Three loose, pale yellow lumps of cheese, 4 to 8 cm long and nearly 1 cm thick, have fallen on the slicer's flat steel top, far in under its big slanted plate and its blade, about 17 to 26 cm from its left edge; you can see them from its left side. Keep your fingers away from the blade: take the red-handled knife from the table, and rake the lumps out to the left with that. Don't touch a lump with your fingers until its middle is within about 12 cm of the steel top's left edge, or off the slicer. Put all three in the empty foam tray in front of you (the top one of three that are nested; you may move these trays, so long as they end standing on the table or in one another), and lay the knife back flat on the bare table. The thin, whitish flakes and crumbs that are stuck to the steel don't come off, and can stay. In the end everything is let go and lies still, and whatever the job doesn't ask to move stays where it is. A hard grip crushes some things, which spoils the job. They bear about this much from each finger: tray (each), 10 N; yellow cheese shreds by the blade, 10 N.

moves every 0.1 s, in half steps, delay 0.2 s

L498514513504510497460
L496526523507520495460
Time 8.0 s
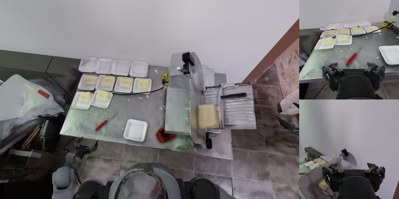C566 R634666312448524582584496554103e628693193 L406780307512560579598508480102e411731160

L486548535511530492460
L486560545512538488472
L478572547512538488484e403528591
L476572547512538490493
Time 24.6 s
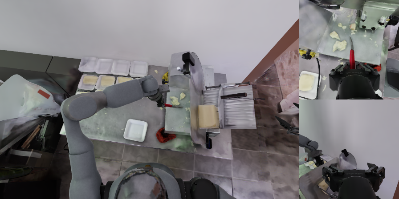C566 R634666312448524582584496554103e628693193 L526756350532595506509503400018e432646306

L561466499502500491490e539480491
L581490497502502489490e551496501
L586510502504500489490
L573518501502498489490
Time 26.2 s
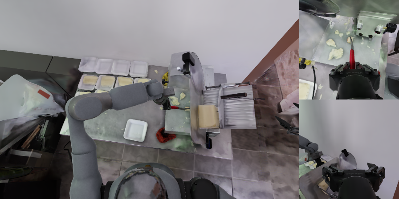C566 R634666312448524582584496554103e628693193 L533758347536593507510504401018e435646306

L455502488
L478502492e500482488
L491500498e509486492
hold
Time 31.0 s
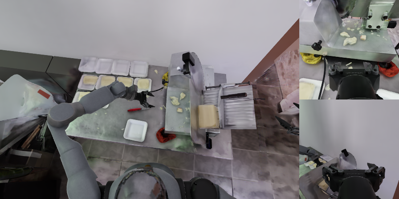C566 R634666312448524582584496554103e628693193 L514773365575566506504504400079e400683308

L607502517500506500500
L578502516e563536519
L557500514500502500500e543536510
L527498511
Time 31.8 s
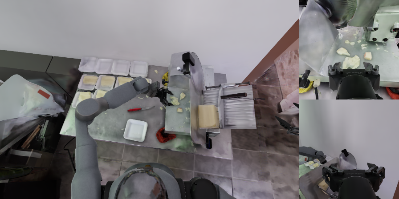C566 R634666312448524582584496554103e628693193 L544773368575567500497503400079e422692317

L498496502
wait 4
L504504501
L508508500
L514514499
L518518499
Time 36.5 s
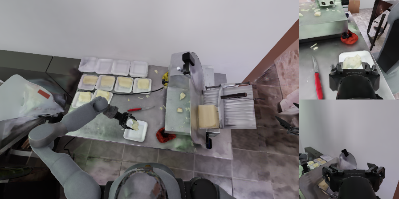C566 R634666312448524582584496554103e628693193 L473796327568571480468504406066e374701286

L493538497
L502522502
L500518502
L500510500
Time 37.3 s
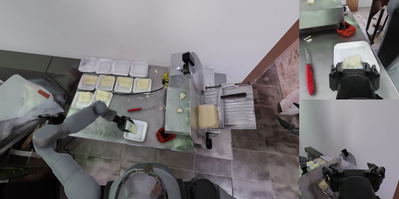C566 R634666312448524582584496554103e628693193 L470807326568571479466504406066e374705286

L500500500500500500510
L500500500500500500506
hold
L500470502
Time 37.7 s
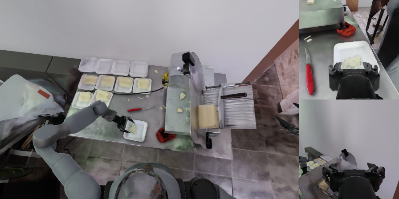C566 R634666312448524582584496554103e628693193 L470807326568571479466504406076e374705285

L502440502
L533414522502488498500
L566406539501476496500
L590416548501470494500e500504498
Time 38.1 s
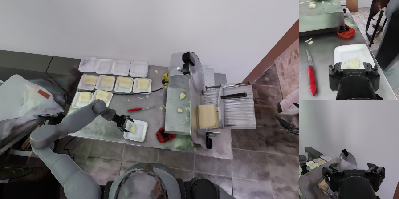C566 R634666312448524582584496554103e628693193 L472798328568571482470504405076e373703285

L600430555501466494500e507518507
L603440552499464492500
L607440549499466494500
L606446554499464494500
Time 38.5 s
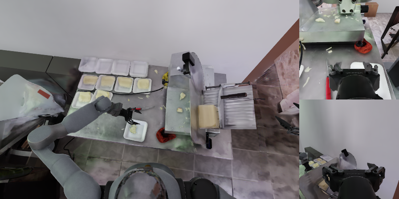C566 R634666312448524582584496554103e628693193 L489784339573568498493505400076e373703285

L610448553501464494500e539534533
L610462553499464494500e552546539
L614468554499464492500
L612484556499462494500
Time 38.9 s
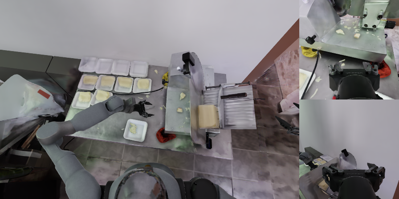C566 R634666312448524582584496554103e628693193 L511774352573566519522505403076e381708292

L613494558499460494500
L613500558499462494500
L611504561499462494500e619538547
L600506559499464494500e618522541
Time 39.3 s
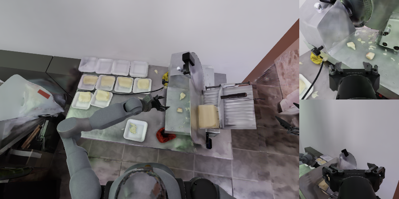C566 R634666312448524582584496554103e628693193 L539771366566562542552503415076e402720303

L590508554500466498500
L565506545498474498500
L550506529497482496500
L517504523500488498500e530486511
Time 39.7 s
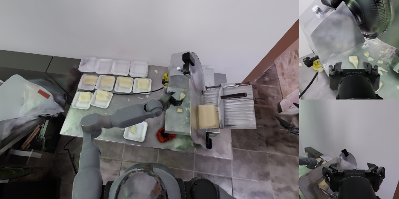C566 R634666312448524582584496554103e628693193 L559771376557561556570500429076e423725309

L505504505e506480511
L495498507
L495498505
L496500503
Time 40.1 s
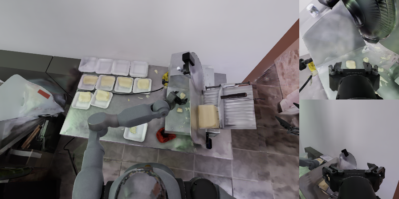C566 R634666312448524582584496554103e628693193 L562772379555560558574499432076e429725311

L496498503
hold
hold
hold
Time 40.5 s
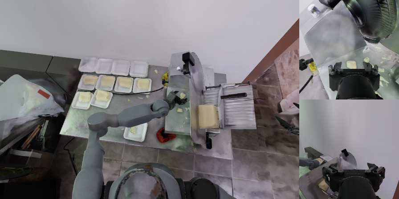C566 R634666312448524582584496554103e628693193 L561772379554560559574499432076e429725311

hold
L503504504500500500473
L503506507500500500473
L506510511500498500481e510476510
L510512512500498500495e515472514
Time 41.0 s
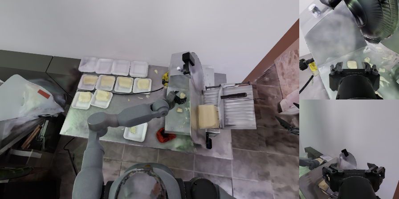C566 R634666312448524582584496554103e628693193 L561772380554560559574499433061e429724311

L508514509
L503516504
L504512499
L506510497e505486505
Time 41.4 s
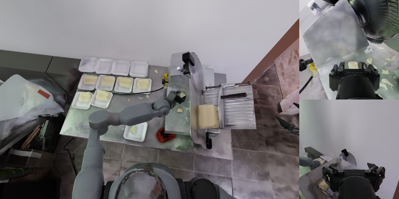C566 R634666312448524582584496554103e628693193 L562774382553560559575499434049e431721312

L505508495e503486506
hold
hold
hold
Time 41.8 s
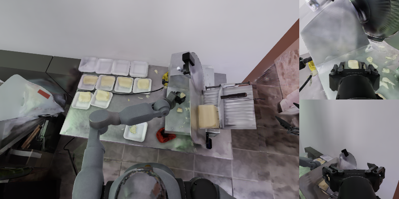C566 R634666312448524582584496554103e628693193 L562776382553560559575499434049e431720313

hold
L500500500500500500479
L498500500500500500479
L498500500500500500486
L498500500500500500494
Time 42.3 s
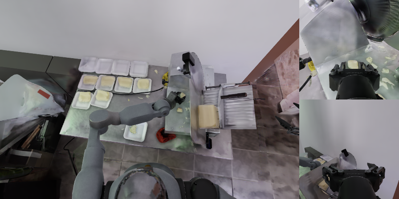C566 R634666312448524582584496554103e628693193 L563776382553560559575499433035e432719313

L498500500500500500494
L498500502500500500494
L498482502500500500504
L498466500
L469462475500510500500
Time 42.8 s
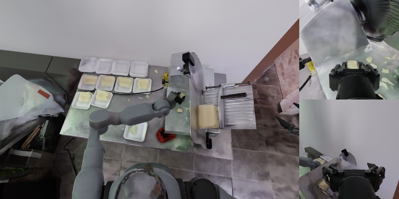C566 R634666312448524582584496554103e628693193 L563776382553560559574499433035e430719313

L439468448500522502500
L413486429503530504500
L412498411502536502500
L405510404501536504500e379454460
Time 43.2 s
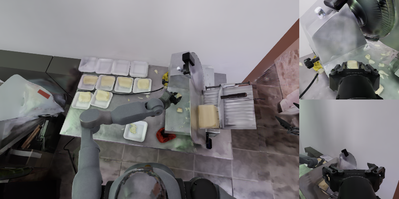C566 R634666312448524582584496554103e628693193 L551769374560560552565501424035e415713311

L403508406501536504500e387450452
L404504408500536502500
L402508410500534502500
L402512412500534502500
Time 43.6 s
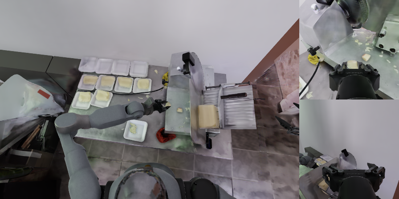C566 R634666312448524582584496554103e628693193 L533770357570561537546502411035e394706303

L402516412501534504500
L403532418501532504500
L410544419500532502500e447504435
L413564425498530502500e458518441
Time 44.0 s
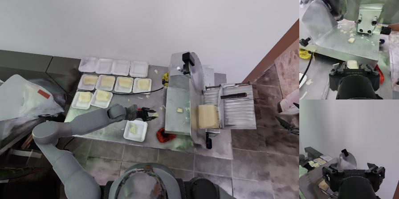C566 R634666312448524582584496554103e628693193 L509774337576562517518504402035e375700288

L416576430498526502500
L417584436498524502500
L419590436498524502500
L439586454499518504500
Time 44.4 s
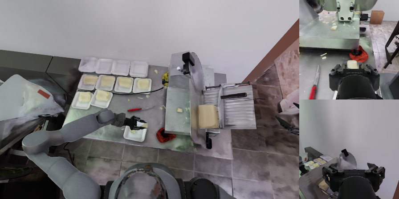C566 R634666312448524582584496554103e628693193 L494786323578563502498505400035e368701278

L455578468498512502500
L479554486e503530495
L491542496e503528495
L500524502
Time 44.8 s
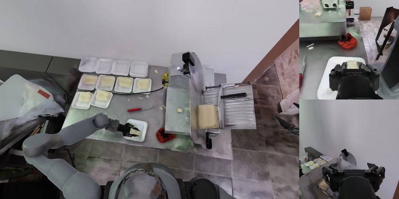C566 R634666312448524582584496554103e628693193 L482803313576564491485504401035e367704276

L500518502
L500510502
L500504500
hold
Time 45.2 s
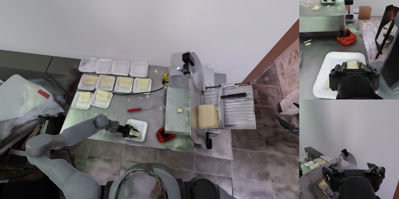C566 R634666312448524582584496554103e628693193 L482806314576564492486504401035e368708275

hold
L502502500500500502514
L502502500500500502510
L502500500500500500506
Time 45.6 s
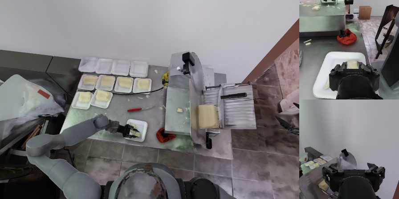C566 R634666312448524582584496554103e628693193 L482806314576564492486504401036e368708276

hold
L500470500
L500438500
L533406522502498498500
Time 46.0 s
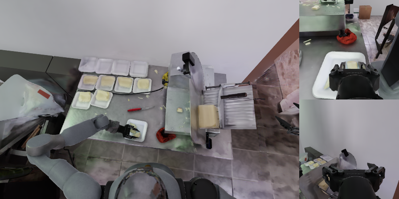C566 R634666312448524582584496554103e628693193 L482806313576564491486504401045e368707276

L564396539
L587400551501500496500e526506540
L594414558501498496500e538516550
L601430561499496496500
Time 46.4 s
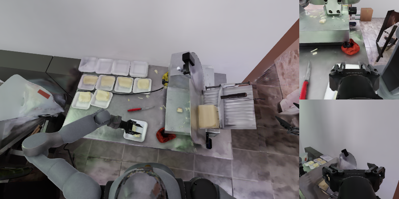C566 R634666312448524582584496554103e628693193 L492786321577564493487504401045e370704280

L604438564499496496500
L609450569501496496500
L612466569502494498500e582532566
L616486566500494498500e591544562
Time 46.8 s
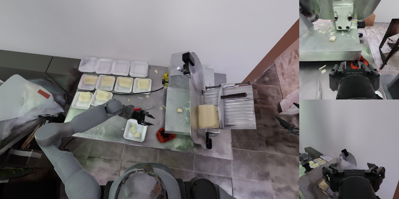C566 R634666312448524582584496554103e628693193 L512774331579561494489504401045e380707291

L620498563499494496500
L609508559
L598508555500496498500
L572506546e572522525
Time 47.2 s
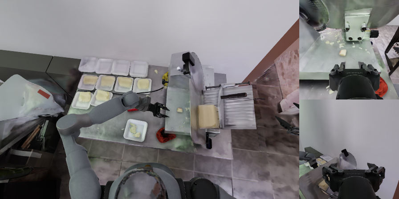C566 R634666312448524582584496554103e628693193 L540771344580560496492504400045e401713305

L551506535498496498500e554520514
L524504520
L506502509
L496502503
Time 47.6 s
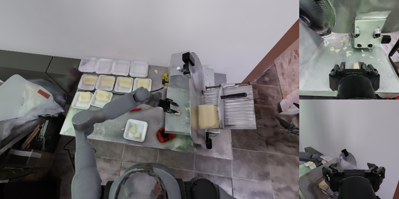C566 R634666312448524582584496554103e628693193 L551772350581559497493504400045e413716310

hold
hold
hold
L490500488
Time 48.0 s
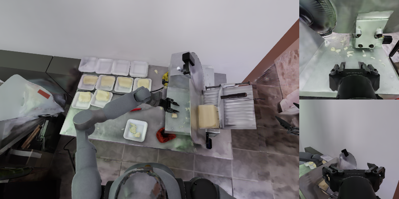C566 R634666312448524582584496554103e628693193 L551772351581559497494504400045e413716310

L481500475
L475504462
L473502452
L478502457
L486500468
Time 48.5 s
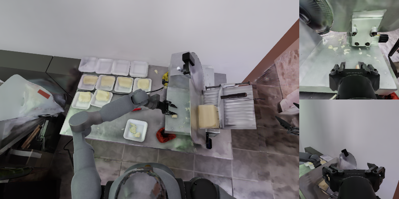C566 R634666312448524582584496554103e628693193 L547773346581559498494504400045e408717308

L495506483
L499514494
L500518498
L498522500
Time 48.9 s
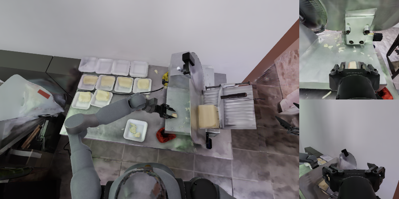C566 R634666312448524582584496554103e628693193 L544774340581558497494503400045e404718305

L500518500
L500514500
L502508500
L500504500
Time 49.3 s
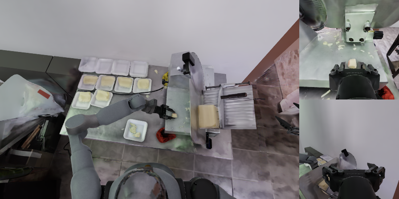C566 R634666312448524582584496554103e628693193 L544777341581559497494503400045e404719305

L500502500
hold
L500502500502500500477
L500502500500500500477
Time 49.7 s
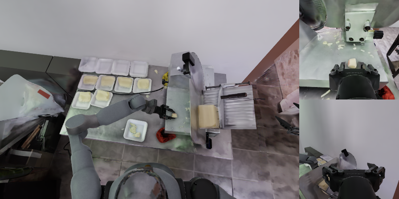C566 R634666312448524582584496554103e628693193 L544777341581559497494503400045e404719305

L500500498500500500484
L500500500500500500493
L500500500500500500493
L500500500500500500493
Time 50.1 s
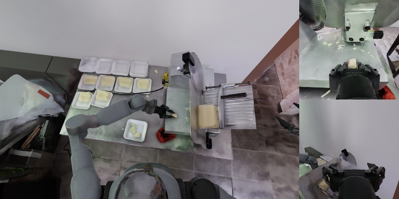C566 R634666312448524582584496554103e628693193 L544777340581558497494504400029e403719305

L500484500
L500468500
L460460493
L420462484502502502490
L388484478
L380496467501504504504
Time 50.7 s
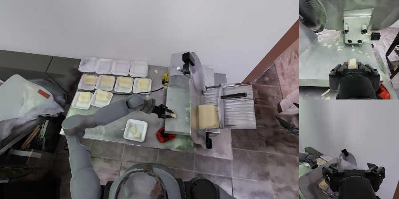C566 R634666312448524582584496554103e628693193 L535772339580559497494503400029e396716301

L374518467501506504500
L378524470502506502490e425500425
L387550472501504504490e439514426
L397568472500502502504
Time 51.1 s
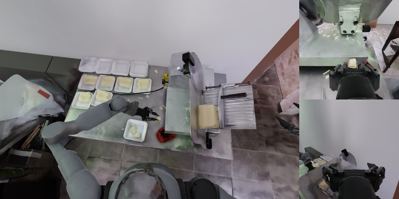C566 R634666312448524582584496554103e628693193 L513773334579561495491504400029e381712291

L412588476
L419606482498500502490
L441600487
L456586494498500502504e503534483
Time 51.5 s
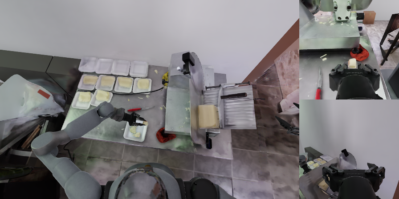C566 R634666312448524582584496554103e628693193 L493789329578562494489505401029e372715278

L478558500e506532491
L494536501500500500490
L503518506
L501516504
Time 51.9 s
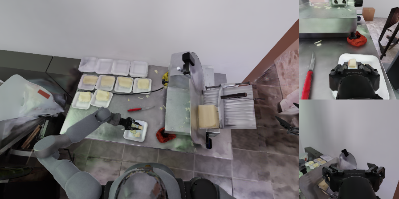C566 R634666312448524582584496554103e628693193 L485804327577563493488504401029e372720275

L500508502500500500504
hold
L500500502500500500490
L502500500
